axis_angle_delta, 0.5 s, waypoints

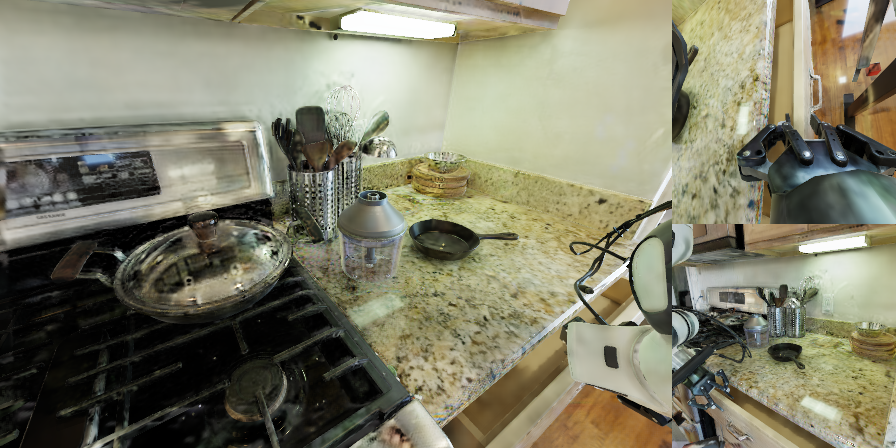R 268 12 -52, 39 -54 -75, -90 -6 -42, 41. Camera 202 502 355, 78 -42 -46, -47 -88 -1

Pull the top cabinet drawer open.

position: -3.4 -0.6 -0.1; rotation: 0.00 1.00 -0.05 15.1; gripper: 4.0
